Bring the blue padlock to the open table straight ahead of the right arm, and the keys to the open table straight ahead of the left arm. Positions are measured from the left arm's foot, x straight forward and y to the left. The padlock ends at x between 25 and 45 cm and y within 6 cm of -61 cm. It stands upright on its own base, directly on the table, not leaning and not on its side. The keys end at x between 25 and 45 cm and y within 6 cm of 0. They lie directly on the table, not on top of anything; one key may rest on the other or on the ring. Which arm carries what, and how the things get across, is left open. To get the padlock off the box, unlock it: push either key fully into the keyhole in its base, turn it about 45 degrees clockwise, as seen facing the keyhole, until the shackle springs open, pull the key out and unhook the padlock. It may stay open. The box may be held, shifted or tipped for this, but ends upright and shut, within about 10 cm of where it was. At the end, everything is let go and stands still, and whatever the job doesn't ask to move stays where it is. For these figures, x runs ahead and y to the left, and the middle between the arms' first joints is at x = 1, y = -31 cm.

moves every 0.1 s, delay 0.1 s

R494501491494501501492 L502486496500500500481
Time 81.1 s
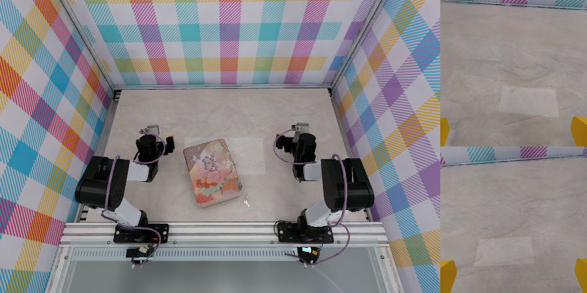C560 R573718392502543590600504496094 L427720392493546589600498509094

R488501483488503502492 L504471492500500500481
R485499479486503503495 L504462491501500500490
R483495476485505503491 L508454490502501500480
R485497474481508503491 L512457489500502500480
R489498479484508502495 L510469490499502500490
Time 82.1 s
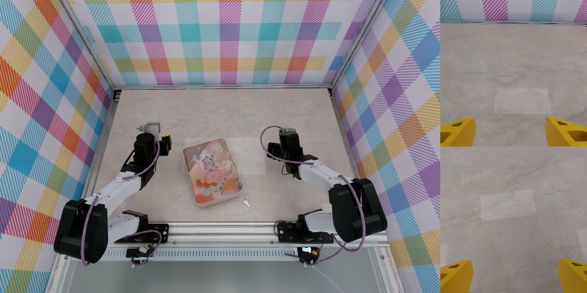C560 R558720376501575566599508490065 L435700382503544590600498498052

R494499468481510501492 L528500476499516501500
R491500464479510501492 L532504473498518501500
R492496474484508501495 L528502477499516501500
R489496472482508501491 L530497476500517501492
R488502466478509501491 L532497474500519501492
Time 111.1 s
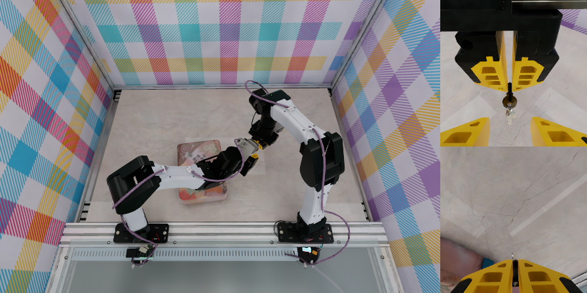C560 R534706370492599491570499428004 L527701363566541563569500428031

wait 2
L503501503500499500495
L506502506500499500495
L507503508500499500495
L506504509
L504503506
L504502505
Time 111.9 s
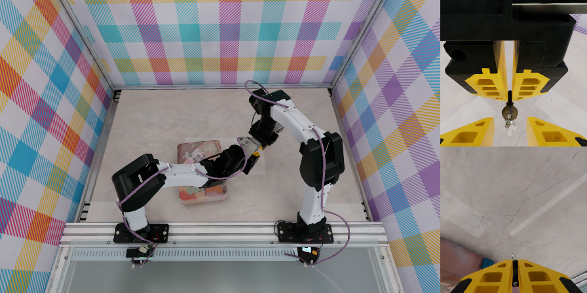C560 R534706370492599491570499428004 L529702365565541564570500429025

L504501503
L504501504
L504502504
L503503504
L503503503
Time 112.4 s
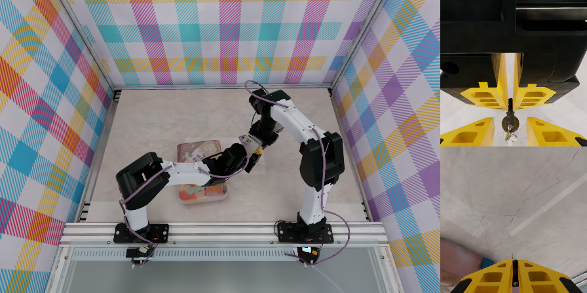C560 R534706370492599491570499428004 L531703367565541564570500429025

L502502502
L502501501
hold
hold
hold
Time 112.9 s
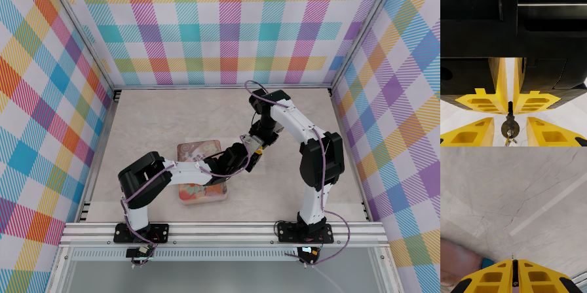C560 R534706370492599491570499428004 L532704368565541564570500429025

hold
L500501500501500501491
L500500500501500501491
L500500500501500501486
L500500500501500501488
L500500500501500500490
L500500500501500500494
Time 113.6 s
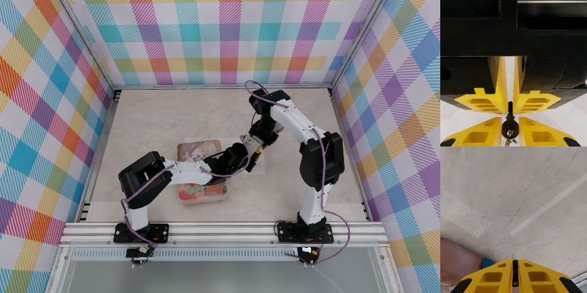C560 R534706370492599491570499428004 L532704368565541564570500429013

L500500500501500501494
L500500500501500501494
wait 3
R500500500500500500517
R500500500500500501517
R500501500500500501512
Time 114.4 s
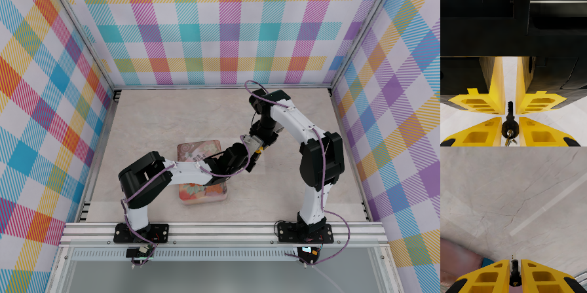C560 R534706370492599491570499428014 L532704368565541564570500429013

hold
hold
hold
R505501505502499500527 L493496492
R510502510503497501527 L485492485
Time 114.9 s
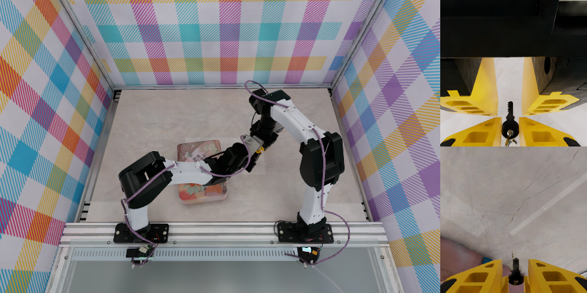C560 R534706370492599491570499428026 L532704368565541564570501429013

R510503510507492502515 L476490479498498500490
R507505509510487502500 L467487474497497501490
R500506504515482503500 L461486471495495503490
R496502503519479505500 L455493470491492506490
R495493506519483505500 L462504477491493508490
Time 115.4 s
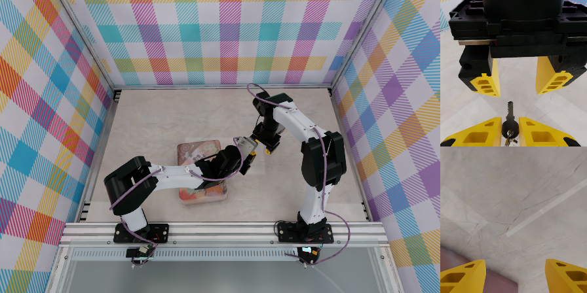C560 R537710370491599492576501435047 L525698362565540565571500429013

R492490509521482506500 L458513477488491511490
R490494509521481506500 L453519475486489513490
R492497505518483504500 L454520475486490513490
R491496506519482504500 L450516474486489513490
R490494508522480505500 L446517473485488513490
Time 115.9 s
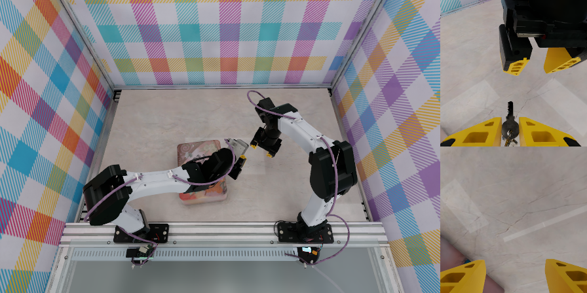C560 R536711368486599503586513450047 L514696356557551565576498435013

R491494508520483505500 L451518475487489513490
R490493508521482506500 L449517472485489513490
R488493509522480506500 L447519469484488515490
R489493508520483505500 L453517473486489513490
R488492508521481506500 L454513469485488512490
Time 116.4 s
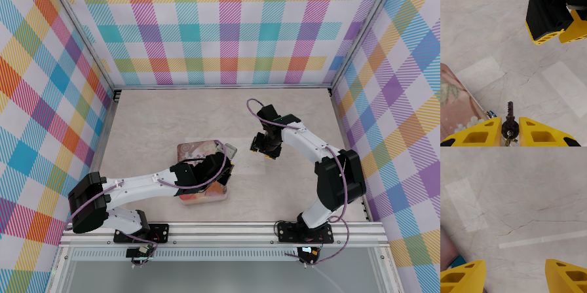C560 R536714367482597514593522469047 L502698348544565561583497444013

R486491509523480508500 L454510466483486512490
R488491508520482507500 L461506471486488510490
R486490508521481507500 L460504467485486509490
R484490510523480508500 L457506463483485510490
R486491508521483507500 L461506467485487509490
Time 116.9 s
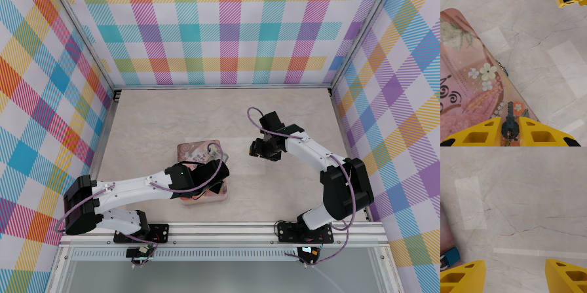C560 R534716366474594522595529490047 L493701339531579553589496454013

R485489508522481508500 L459506464483486510490
R484487510524480509500 L457507460481485510490
R485487510522482508500 L462506464483488509490
R485487509523481508500 L459506461482487510490
R484487510524480509500 L455507458480486511490
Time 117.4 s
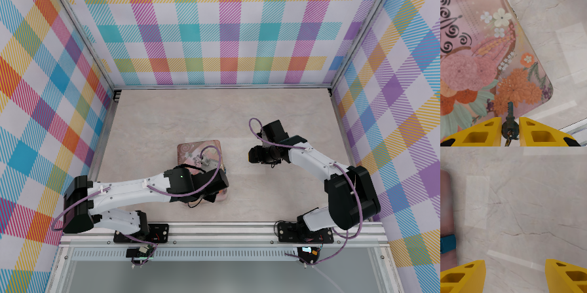C560 R532718364465589528594533513047 L485703328520589541594495467013

R486486509522483508500 L460504463483488510490
R486486509523481508500 L459506463483488510490
R486484511526479509500 L458508462482487511490
R486486508528477510500 L460514465484489510490
R485486507529475510500 L462520470486491510490
